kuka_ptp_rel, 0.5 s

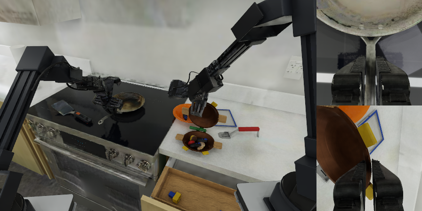R joints 24 24 26 -86 38 34, 470 -232 174, 65 -38 -66, 58 -32 75, 6. L joints -10 59 -28 -8 36 22, 605 184 41, 35 -16 -92, -41 -91 0, 12. Camera -186 16 596, 84 -6 -54, -8 -100 0

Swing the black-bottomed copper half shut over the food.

R: PTP_REL {A1 3.23, A2 1.45, A3 11.09, A4 -36.54, A5 8.58, A6 29.01}
R: GRIP(0.0)
L: GRIP(0.0)
